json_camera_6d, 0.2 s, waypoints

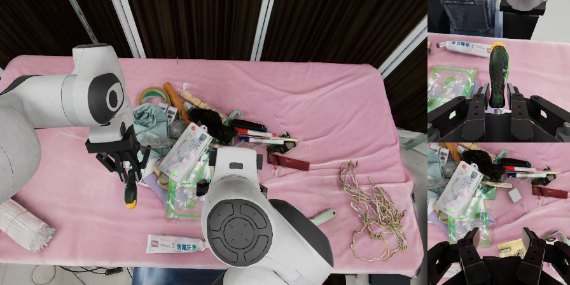R 37 95 616, 3 0 100, 100 7 -3, 60. L -215 86 717, 6 83 55, -100 9 -3, 25. Camera 859, 1 -36 -93
{"right": {"position": [0.037, 0.095, 0.616], "rotation": [0.069, -0.998, 0.002, 0.997, 0.069, -0.035], "gripper": 0.060}, "left": {"position": [-0.215, 0.086, 0.717], "rotation": [0.073, 0.545, -0.835, -0.995, 0.094, -0.025], "gripper": 0.025}}

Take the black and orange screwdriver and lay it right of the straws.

{"right": {"position": [0.044, 0.103, 0.606], "rotation": [0.062, -0.998, 0.006, 0.998, 0.062, -0.013], "gripper": 0.060}, "left": {"position": [-0.272, 0.128, 0.718], "rotation": [0.054, 0.557, -0.829, -0.998, 0.046, -0.033], "gripper": 0.000}}
